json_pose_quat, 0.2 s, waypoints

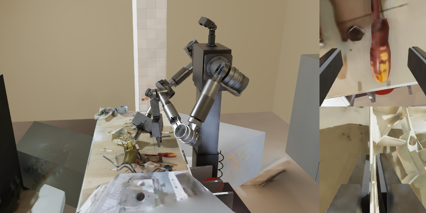R 493 105 50, 53 31 -79, 77 -57 29, 4. L 356 282 98, -11 4 -99, -23 -97 -2, 52. Camera 515 1837 896, -10 -93 -34, -99 10 0
{"right": {"position": [0.493, 0.105, 0.050], "rotation": [0.007, -0.827, -0.461, -0.322], "gripper": 0.004}, "left": {"position": [0.356, 0.282, 0.098], "rotation": [0.015, -0.991, 0.117, 0.059], "gripper": 0.052}}

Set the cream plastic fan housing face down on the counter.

{"right": {"position": [0.492, 0.104, 0.042], "rotation": [0.007, -0.826, -0.463, -0.320], "gripper": 0.000}, "left": {"position": [0.352, 0.279, 0.096], "rotation": [0.012, -0.991, 0.118, 0.064], "gripper": 0.053}}
